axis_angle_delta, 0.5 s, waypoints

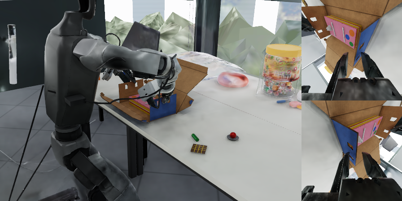R 260 -125 78, 34 59 -73, 3 77 63, 30. L 259 86 77, 37 -58 -73, -4 77 -63, 30. Camera -351 -951 479, 52 77 -37, 83 -56 -1

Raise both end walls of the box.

right position: -0.3 1.1 0.4; rotation: 0.73 -0.06 0.68 2.5; gripper: 3.0
left position: -0.4 -1.1 0.5; rotation: -0.85 0.06 -0.53 2.5; gripper: 3.0
